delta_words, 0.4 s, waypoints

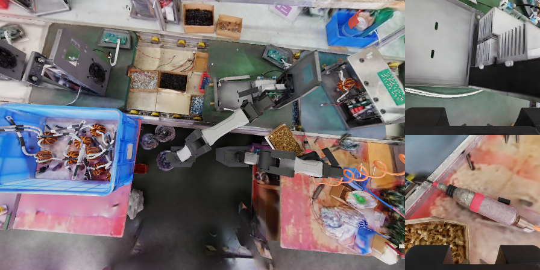R 616 785 -46, 50 80 33, 52 3 -85, 16. L 327 712 217, 40 79 46, 85 -50 12, 29. Camera 898, 4 99 12, 100 -4 0

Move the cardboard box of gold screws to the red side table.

R up 2 near 127 tipnear 11 cw 23 tipleft 2 close 16 L left 99 up 8 away 30 tipnear 9 ccw 15 tipleft 1 open 1
